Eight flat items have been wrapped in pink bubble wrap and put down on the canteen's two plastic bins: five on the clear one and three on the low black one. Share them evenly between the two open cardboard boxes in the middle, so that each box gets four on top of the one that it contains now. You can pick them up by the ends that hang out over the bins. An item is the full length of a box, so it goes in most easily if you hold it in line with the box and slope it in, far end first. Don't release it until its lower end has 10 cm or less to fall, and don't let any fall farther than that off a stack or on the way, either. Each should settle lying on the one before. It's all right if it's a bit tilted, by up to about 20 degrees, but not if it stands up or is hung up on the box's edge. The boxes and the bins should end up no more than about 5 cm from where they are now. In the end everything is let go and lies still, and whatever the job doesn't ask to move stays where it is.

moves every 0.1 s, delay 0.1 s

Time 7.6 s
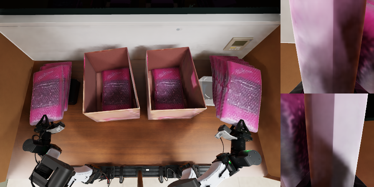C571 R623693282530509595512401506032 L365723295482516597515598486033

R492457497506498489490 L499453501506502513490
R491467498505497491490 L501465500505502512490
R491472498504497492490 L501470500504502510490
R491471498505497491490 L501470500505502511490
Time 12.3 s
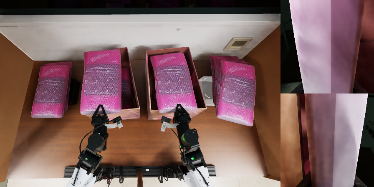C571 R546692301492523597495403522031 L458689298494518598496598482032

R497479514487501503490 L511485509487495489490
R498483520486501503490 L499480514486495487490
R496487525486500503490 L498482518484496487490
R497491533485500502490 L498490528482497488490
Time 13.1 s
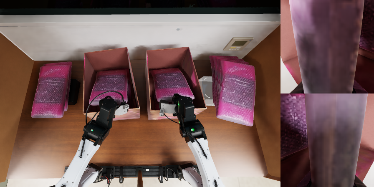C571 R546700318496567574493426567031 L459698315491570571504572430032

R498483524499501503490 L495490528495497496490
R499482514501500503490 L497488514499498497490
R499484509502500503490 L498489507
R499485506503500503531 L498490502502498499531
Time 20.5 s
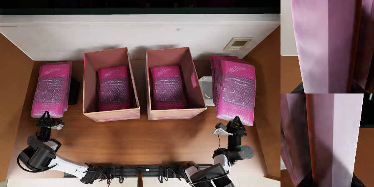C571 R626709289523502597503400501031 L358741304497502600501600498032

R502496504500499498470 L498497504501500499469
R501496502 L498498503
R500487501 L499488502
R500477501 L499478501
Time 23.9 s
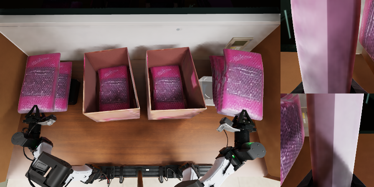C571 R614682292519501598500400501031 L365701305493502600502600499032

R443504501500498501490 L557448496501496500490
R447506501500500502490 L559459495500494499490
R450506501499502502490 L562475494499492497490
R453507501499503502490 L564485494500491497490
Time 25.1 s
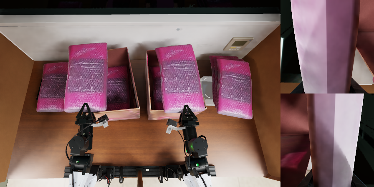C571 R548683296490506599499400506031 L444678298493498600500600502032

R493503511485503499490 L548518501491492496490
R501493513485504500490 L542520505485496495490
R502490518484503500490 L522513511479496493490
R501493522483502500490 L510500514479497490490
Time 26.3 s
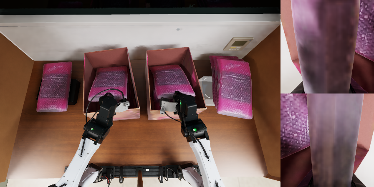C571 R546692316495561579495421561031 L460692315491560579504580440031

R502497505501501500532 L500498506500498498532
R502498504501501500532 L499499504500498499532
R503501503500501500525 L499500504500497499524
R503506501 L498505503
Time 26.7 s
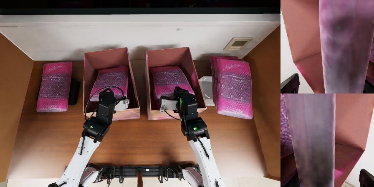C571 R546690317495559580495419559061 L460690316492559580505581441062

R503506501 L498506503
R502506501 L499507503
R501506501 L499506502
R500506501 L499504501
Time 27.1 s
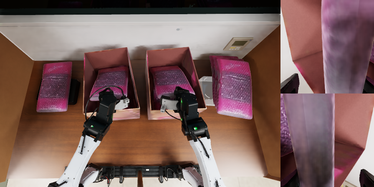C571 R546690317495559580496419559061 L460691316491560580507580440062

R500505501
R500504500
R500503500
hold
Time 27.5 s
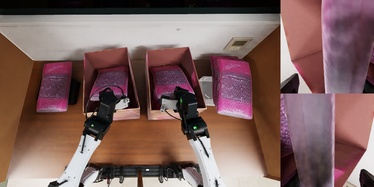C571 R546691317495560580496420560061 L460692317491560579507580440062

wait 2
R501497493 L500494491
R502492486 L500487483500499500500
R505481473 L498475469502502501500
R507466462505499501500 L497462458505506501500
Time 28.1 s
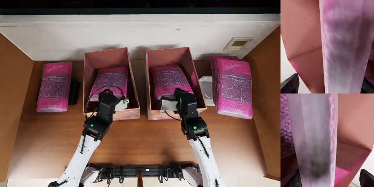C571 R547692312496564576495424564061 L458690311488563577505578437062

R515459456512498502500 L483458460511512500500
R522466455515497503500 L469466468513516500500
R533489457515496501500 L454490479512517502500
R536510463514495500500 L452512486508519504500
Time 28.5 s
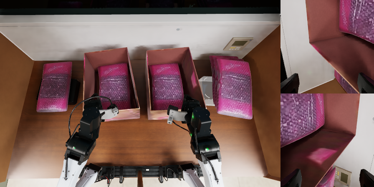C571 R556677299496548588500412548061 L444672302492545589508589456062

R538521469512494499500 L452527492507519504500
R536524473511494499500 L454531494507520503500
R533526478511492500500 L455539493507520502500
R530529482510491500500 L456543493507520501500
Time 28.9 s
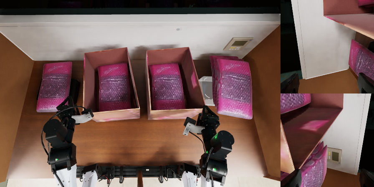C571 R579680288506528596502404528061 L412675300490528595503596472062

R532533484510492500500 L459553494505519500500
R536538487509493501500 L461560495504518499500
R538544489507495502500 L464573497502516497500
R539547493506495504500 L467579496501514496500
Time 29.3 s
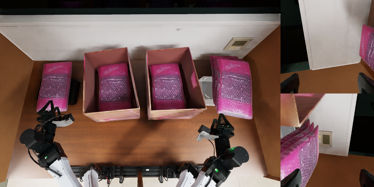C571 R596685283512514598498401515061 L392686300492519598498598480062

R537551496504496505500 L474583495501513495500
R534551497503497507500 L477584494500511495500
R530549499503497508500 L482588494499510494500
R529549500502498509500 L485589494499510494500
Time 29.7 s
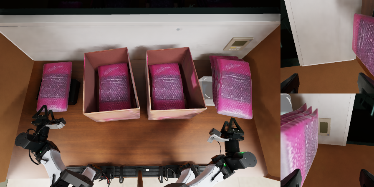C571 R615698282514505599495400506061 L374710300496515599496599485062

R527549501502499510500 L487589493499509493500
R527549501502499510500 L488589493498508493500
R524547501501499510500 L490582493498507493500
R522545501500500510500 L489571495499507495500
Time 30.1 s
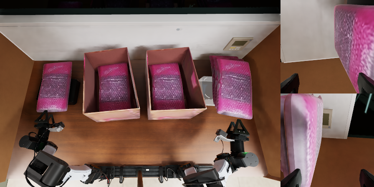C571 R627709282515501599496400501061 L363738299498516599501599484062

R514535501500500508500 L492549497501506498500
R510526501500500506500 L497535497501506499500
R504515500500499504500 L506521498501506499500
R501509500500499503500 L511512498501506499500
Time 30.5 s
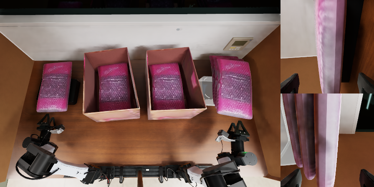C571 R630716283516501599500400501061 L358747298499515599501599485062

R498505500 L514507499500505499500
R498505500 L514507498500505498500
R498505500 L513507498500505498500
R498505500 L513507498500505498500
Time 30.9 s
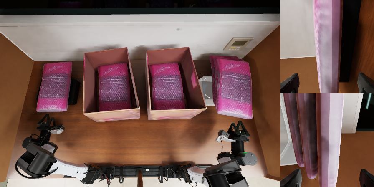C571 R631716283516500599500400500061 L358747298500515599500599485062

R498504500 L512508498500504498500
R498504500 L510508498499503498500
R499503500 L508507498
R499502500 L506505498
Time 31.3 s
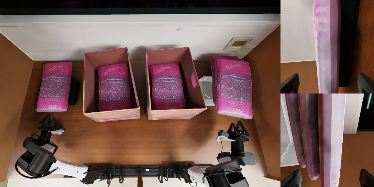C571 R630717283515501599501400500061 L360748298503514599499599486062

R499502500 L504504499
R499501499 L502502499
R499501499
R499501500
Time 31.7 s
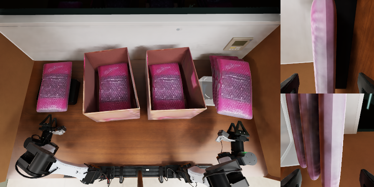C571 R630717283515501599501400500061 L361749298504515599501599485062

R499501500
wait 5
R503500508500502501500 L494500510500495499500
R507499517500504500500 L489502520499492498500
R508498528500503500500 L487503532499490498500
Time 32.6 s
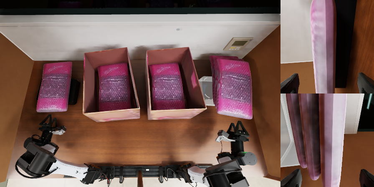C571 R630717284515501599502400501061 L360748299501515599500599485062

R508495537 L488504542500491498500
R510491536500502498500 L486499542501492499500
R509491533501502498500 L485498537501493499500
R509491525501502497500 L487497528501494500500
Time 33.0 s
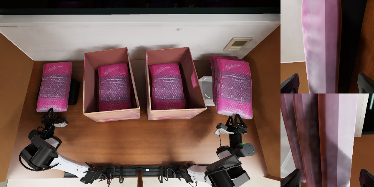C571 R631718294514502599504400502061 L360750311497516599502599484062

R507493520 L489497523501496500500
R507493513 L492497515501497500500
R506493509 L493497511
R505495507501501498460 L494498508501498500460
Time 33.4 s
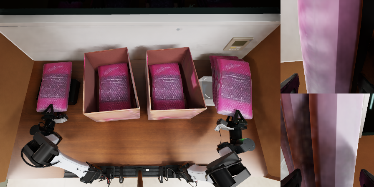C571 R631717298515502599503400502051 L359750314494516599502599484052

R505494506501500498460 L494498508501499500460
R504494506501500498460 L495499508501499499460
R504495506501500498469 L496499507501499499467
R503495505501500498470 L497499506501499499468
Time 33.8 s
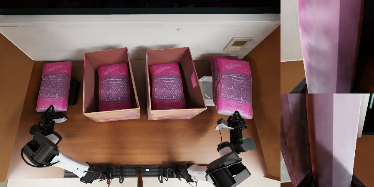C571 R632717298515502599503400502031 L358750315494516599501599484033

R502496504501500498470 L498499504501499499468
R501496502 L498499502
R501486501 L499490501
R501476501 L499480501
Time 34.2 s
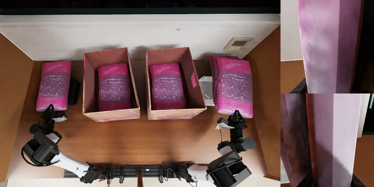C571 R633717299515503599504400502031 L358750316494516599502599484033

R500455500 L499459500
R498437498502500497490 L499437500
R497431498504500494490 L500430500503500503490
R497428498506500490490 L499427500505500507490
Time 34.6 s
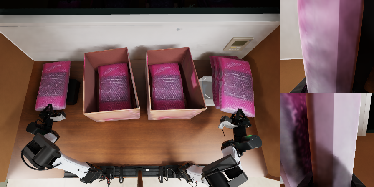C571 R634708300516509598511401507030 L358743316493523597512597478033

R497439498507499489490 L499437501507502510490
R495454498506499490490 L500445502508503512490
R494466497505499491490 L500453503508504512490
R494472497505498492490 L501456503507504511490
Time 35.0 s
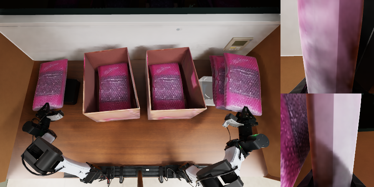C571 R635702300517508598510401506030 L358739316492523597513597478033

R493470497505498491490 L501456503507504512490
R493470497505498491490 L500456503507504512490
R494472498505499492490 L500458503507504512490
R496480499504499494490 L501466502506503510490
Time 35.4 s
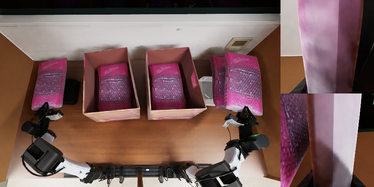C571 R634696299517503599503400502030 L357732316492518598508598482033

R498491500502499497490 L502480500504503507490
L501494499501501503490
R500503500 L499502499
R501502500 L498503499
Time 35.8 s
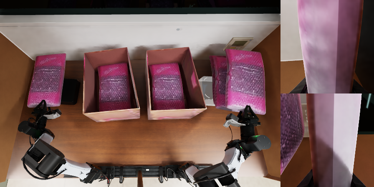C571 R633694299516501599501400501030 L358727317494515599502599485033

R501502500 L498503499
R501502500 L498503499
R501502500 L498503499
R501502500 L498503499
R501502500 L498503499
R501502500 L499503499
